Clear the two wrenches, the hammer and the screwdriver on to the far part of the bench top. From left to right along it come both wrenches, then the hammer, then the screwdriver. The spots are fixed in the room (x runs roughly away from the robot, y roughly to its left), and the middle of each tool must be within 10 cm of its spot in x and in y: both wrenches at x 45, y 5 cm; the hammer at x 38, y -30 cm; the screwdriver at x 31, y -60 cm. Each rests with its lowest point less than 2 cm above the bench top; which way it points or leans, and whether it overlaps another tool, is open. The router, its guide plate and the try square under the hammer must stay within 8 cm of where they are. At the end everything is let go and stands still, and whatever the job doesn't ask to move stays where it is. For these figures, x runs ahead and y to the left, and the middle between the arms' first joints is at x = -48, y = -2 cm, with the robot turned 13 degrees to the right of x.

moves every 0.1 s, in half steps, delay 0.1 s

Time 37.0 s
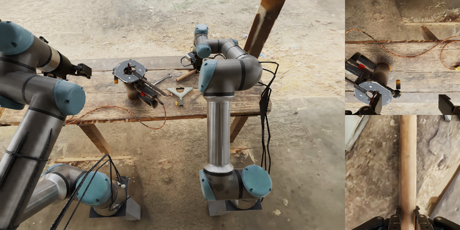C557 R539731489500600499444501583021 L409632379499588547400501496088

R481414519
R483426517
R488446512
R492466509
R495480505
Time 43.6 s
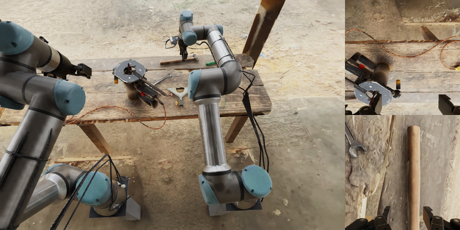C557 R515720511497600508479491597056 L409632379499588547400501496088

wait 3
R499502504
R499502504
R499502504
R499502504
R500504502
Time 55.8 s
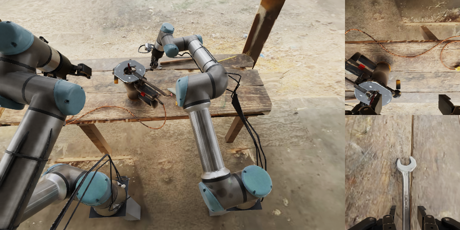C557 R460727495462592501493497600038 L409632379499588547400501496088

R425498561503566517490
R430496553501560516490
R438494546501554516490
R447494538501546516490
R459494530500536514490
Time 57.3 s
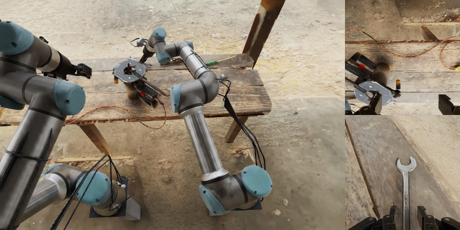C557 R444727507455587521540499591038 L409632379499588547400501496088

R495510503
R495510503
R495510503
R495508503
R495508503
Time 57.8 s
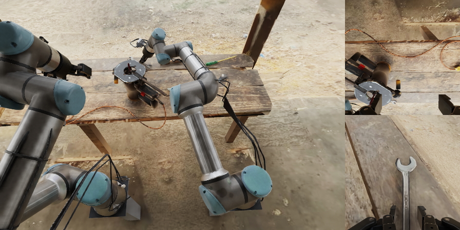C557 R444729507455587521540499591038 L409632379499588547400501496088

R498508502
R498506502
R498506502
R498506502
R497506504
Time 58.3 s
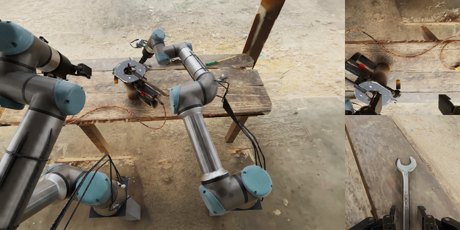C557 R443730507455587521540499591038 L409632379499588547400501496088

R497506504
R497506504
R498506502
R498506502
R498506502
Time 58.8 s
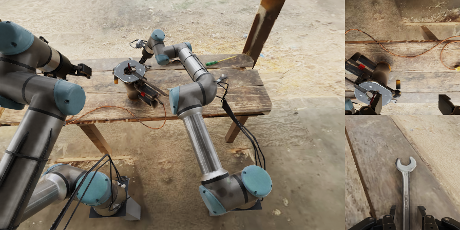C557 R442731508455587521540499591038 L409632379499588547400501496088

R498506502
R500504500
hold
hold
hold
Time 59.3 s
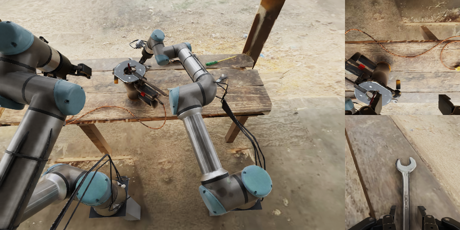C557 R442731508455587521540499591038 L409632379499588547400501496088

R502502500500500498514
R502500500500500498514
R516460490500500498514
R532420481500500500514
R529420483502500500513
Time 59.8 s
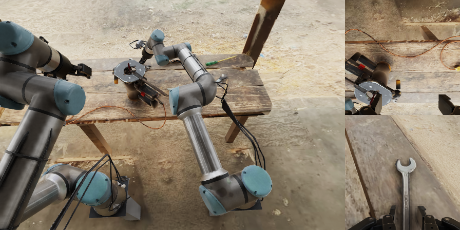C557 R442731507455587521540499591045 L409632379499588547400501496088

R524430488
R515454492
R509474497
R504482499
R502488500
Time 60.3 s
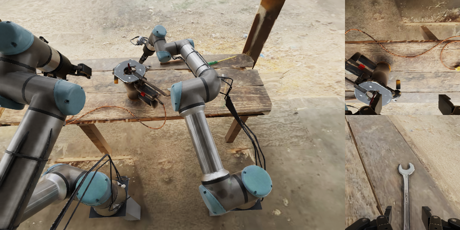C557 R446723505455587522541498591052 L409632379499588547400501496088

R502490500
R502490502
R502490502
R502490502
R502490502
R502492502
R502492502
R502492502
R502492502
R502492502
R500492502
R500494502
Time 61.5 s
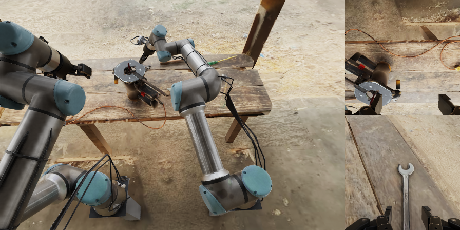C557 R446722505455587522541498591052 L409632379499588547400501496088

R500496500
hold
hold
hold
hold
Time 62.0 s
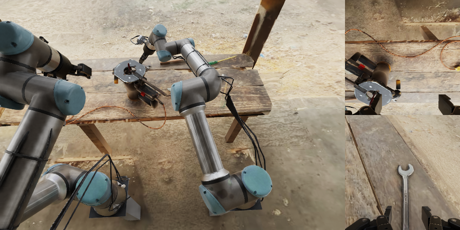C557 R446721505455587522540498591052 L409632379499588547400501496088

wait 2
R505502497
R512504492
R521506485499500504500
R530508477
R538510464501500506500
R547512451501500508500
R555514436503502509500
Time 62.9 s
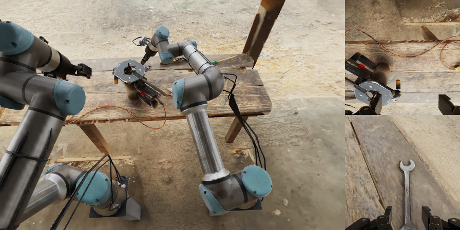C557 R449722503454586522541498591052 L409632379499588547400501496088

R562516421503502509500
R569516404502502511500
R574516387504502511500
R579514369504500511500
R579514355504500511500
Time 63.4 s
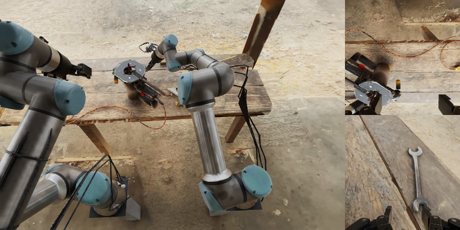C557 R459725491450583524541499591052 L409632379499588547400501496088

R579512343504500511500
R578510335502502511500
R575508330502502511500
R571506331503502509500
R563504338503500509500
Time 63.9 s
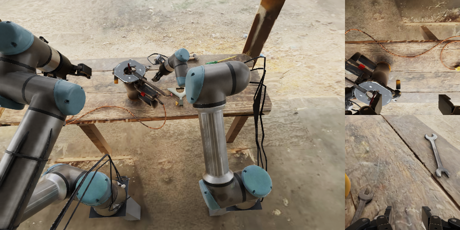C557 R470726467445580525542500591052 L409632379499588547400501496088

R555504349503500507500
R547502366503500507500
R536502390
R526500419
R517500448
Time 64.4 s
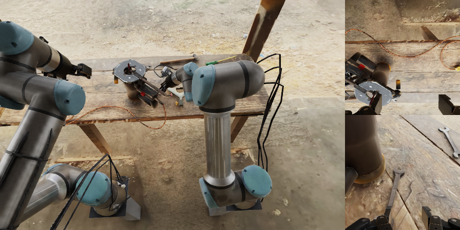C557 R478727446442577527542500591052 L409632379499588547400501496088

R509500471
R505500485
R503500492
hold
hold
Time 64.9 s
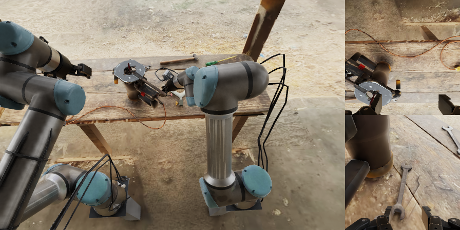C557 R480726441442577527542500591052 L409632379499588547400501496088

hold
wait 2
R498502500500500500495
R496504499500500500495
R494504499500500500495
R492506499
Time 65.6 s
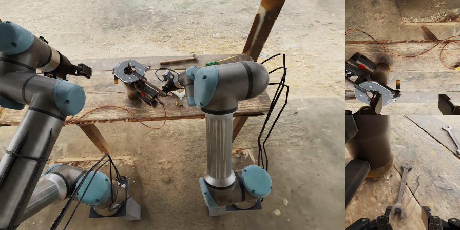C557 R480726441442577527542500591050 L409632379499588547400501496088

R492508497
R492508497
R492508499
R492508499
R492508499
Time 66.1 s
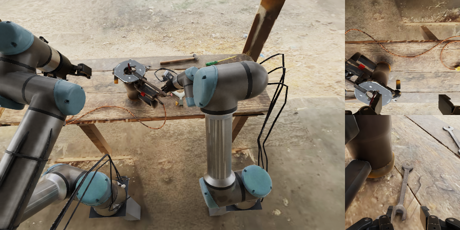C557 R479727440442577527542500591047 L409632379499588547400501496088

R492508499
R492508499
R492508499
R492508499
R492508499
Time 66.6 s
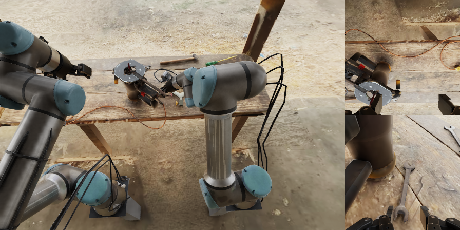C557 R478728440442577527542500591047 L409632379499588547400501496088

R492508499
R492508499
R492508499
R492508499
R492508499
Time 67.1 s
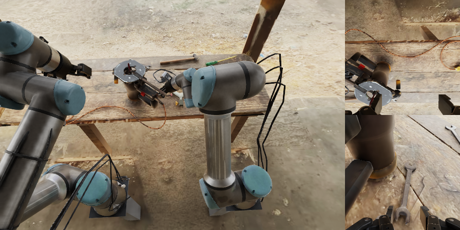C557 R477728440442577527542500591047 L409632379499588547400501496088

R492508499
R492508499
R492506499
R492506499
R492508499
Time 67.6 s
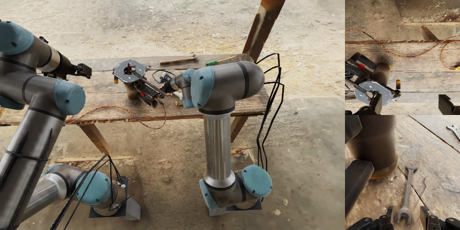C557 R476729439442577527542500591047 L409632379499588547400501496088

R492508499
R492508499
R494508499
R494508499
R496508499
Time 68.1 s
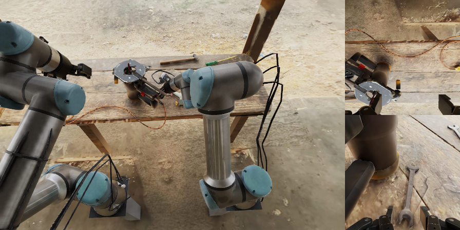C557 R475730439442577527542500591047 L409632379499588547400501496088

R498510500
R498510500
R498512500
R498512500
R500512500
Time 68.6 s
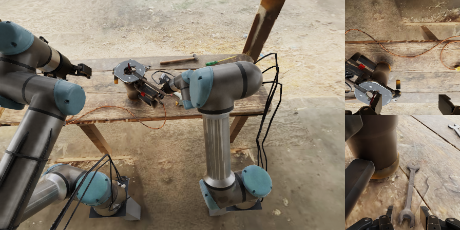C557 R475730439442577527542500591047 L409632379499588547400501496088

R500512500
R500512500
R500514500
R500514500
R500514500
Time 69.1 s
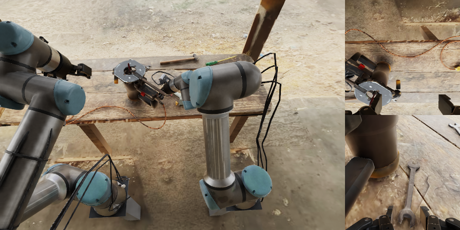C557 R475731439442577527542500591047 L409632379499588547400501496088

R500514500
R500500500
hold
R500498500
R500496500
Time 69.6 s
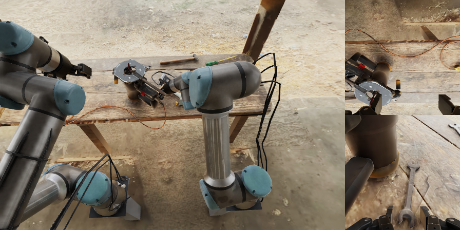C557 R475732439442576527542500591047 L409632379499588547400501496088

hold
hold
hold
hold
hold
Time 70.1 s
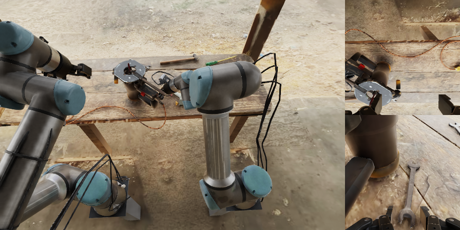C557 R475731439442577527542500591047 L409632379499588547400501496088

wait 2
R500500500502500500460
R500500498502500500460
R500500498502500500460
hold
R501502496500500500464
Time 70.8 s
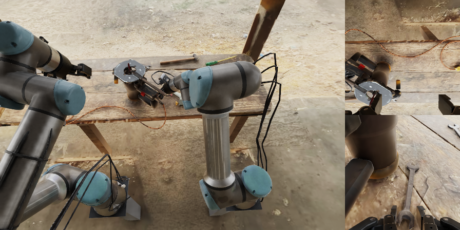C557 R475731439442577528542499591033 L409632379499588547400501496088

R500502498500500500470
R500502498500500500471
R500502498500500500471
R520462503
R539424509
R539426509
R531440507
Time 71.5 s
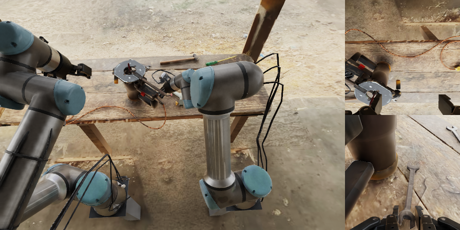C557 R476727440442577528542499591030 L409632379499588547400501496088

R520464503
R510482502
R506492499
R504498499
hold
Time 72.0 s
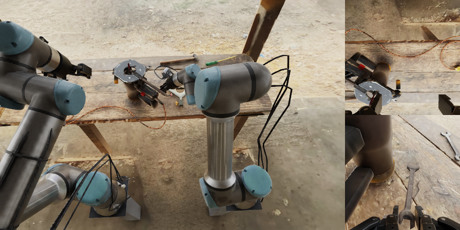C557 R479721440442577528542499591030 L409632379499588547400501496088

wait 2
R497500508
R485500530
R467502565
R446506603
R427510636502500502490
R408514661
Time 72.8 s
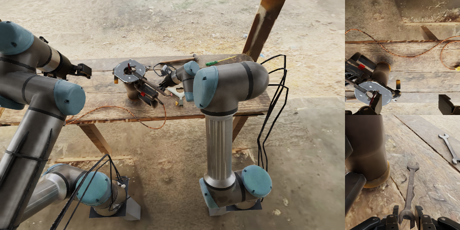C557 R477721447442576528542499591030 L409632379499588547400501496088

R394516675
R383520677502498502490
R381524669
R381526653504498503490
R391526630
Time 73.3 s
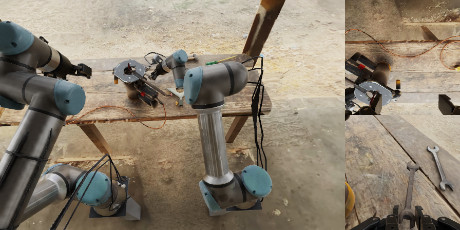C557 R461723472441575528542499591030 L409632379499588547400501496088

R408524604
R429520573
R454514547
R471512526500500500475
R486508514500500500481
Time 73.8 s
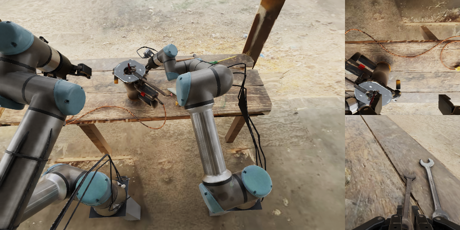C557 R449726487440574529541498591015 L409632379499588547400501496088

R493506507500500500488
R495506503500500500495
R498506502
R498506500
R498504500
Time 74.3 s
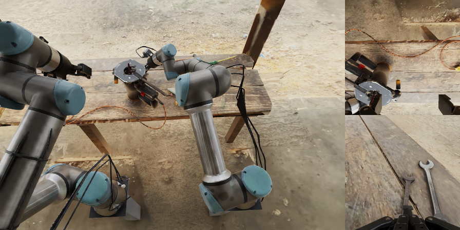C557 R448726488440574529541498591000 L409632379499588547400501496088

R498504500
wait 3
R498502500500500500540
R498500500500500500540
R500500500500500500540
R500498500500500500540
R500500500500502500535
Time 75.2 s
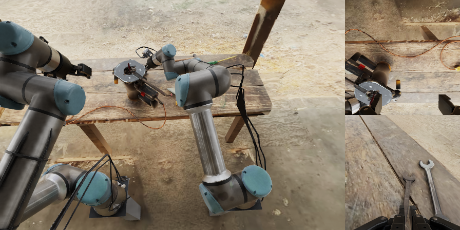C557 R447727488440574529541498591019 L409632379499588547400501496088

R500502500498504500521
R500504500498506500508
R498506500498506500507
R498508500498506500500
R498510500498506500500
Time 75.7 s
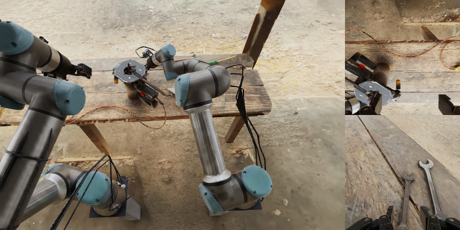C557 R447727489440574530543498590047 L409632379499588547400501496088

R498510500498506500500
R498510500498506500500
R498510500498508500500
R498510500498508500500
R498510500498508498500
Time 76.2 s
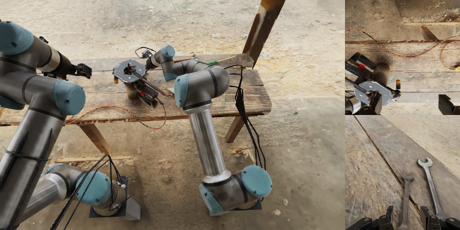C557 R446728489441575531546499589047 L409632379499588547400501496088

R498510500498508498500
R500510500498508500500
R500510500498508500500
R500510500498508500500
R500510498498506500500
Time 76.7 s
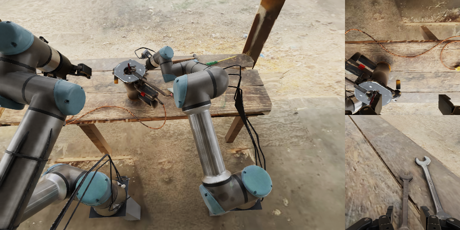C557 R446729489443575533550499587047 L409632379499588547400501496088

R500510498
R500510498
R500510498
R500510498
R500510498
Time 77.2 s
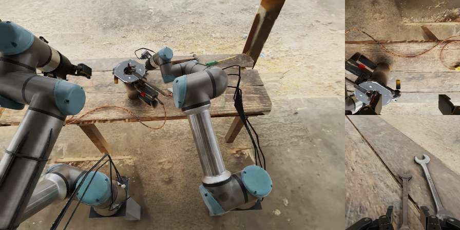C557 R446730489444575534551500586047 L409632379499588547400501496088

R500510498
R500510498
R502510498
R502510498
R502510498
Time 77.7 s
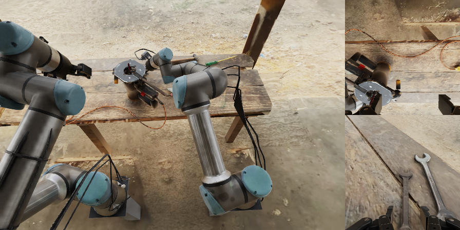C557 R446731489444575534551500586047 L409632379499588547400501496088

R502510498
R502510498
R502512498
R500500500
hold
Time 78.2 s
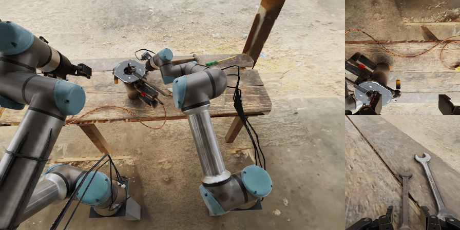C557 R446732489444575534551499586047 L409632379499588547400501496088

R500498500
R500496500
hold
hold
hold
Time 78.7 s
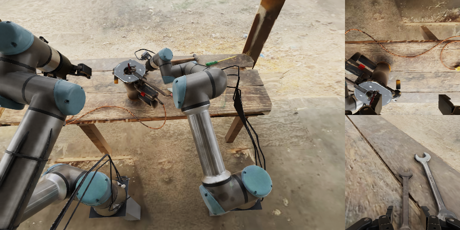C557 R446732489444575534551500586047 L409632379499588547400501496088

hold
R502496500502500500460
R502496500502500500460
R502496500502500500460
R502496498
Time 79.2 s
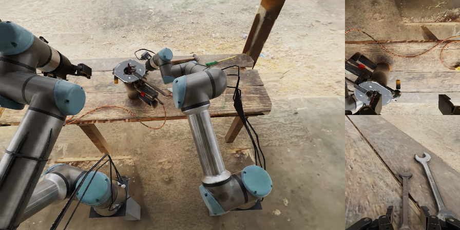C557 R446732489444575534552500586042 L409632379499588547400501496088

R500498498500500500464
R500498498500500500471
R500498500500500500471
R500498500500500500471
R480482509
R463464518
R463464518
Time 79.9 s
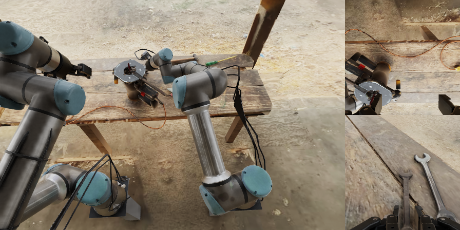C557 R445731489444575534552499586029 L409632379499588547400501496088

R469476513
R481490507
R489496504
R496500501
hold
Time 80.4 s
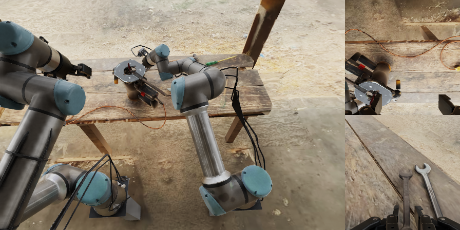C557 R441726491444575535552499586029 L409632379499588547400501496088

R498504500
R498504500
R498504500
R500504500
R500504500
R500504500
R500504500
R500504500
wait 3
R493502503
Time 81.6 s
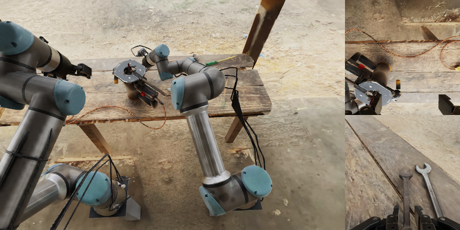C557 R441727491444575534552499586029 L409632379499588547400501496088

R489504506
R483506507
R480506509
R480506509
R483506507
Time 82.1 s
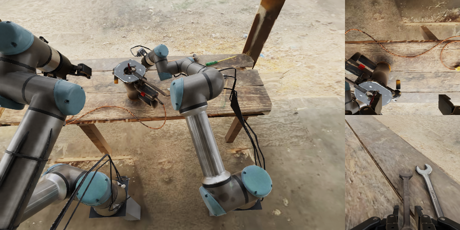C557 R439728492444575534552499586029 L409632379499588547400501496088

R485506508
R485506506
R487504506
R487504506
R491502505
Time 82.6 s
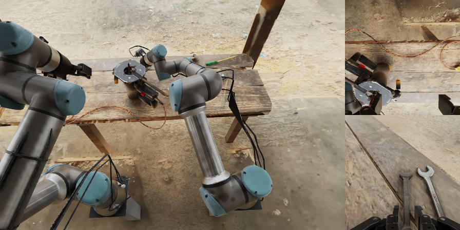C557 R437729493444575534552499586029 L409632379499588547400501496088

R493504503
R496504501
R496506501
R496506501
R496506501
